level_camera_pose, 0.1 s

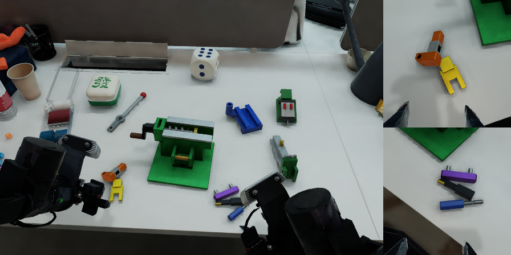R 118 519 238, -37 71 60, 85 0 53, 51. L -207 525 320, 23 77 60, 94 -1 -35, 50. Camera 616, 0 73 68, 100 0 0
R530630310463571560585500553051 L448631330523577560594499465050

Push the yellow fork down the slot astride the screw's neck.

R530630310463571560585500553050 L452635331507587548599499488050
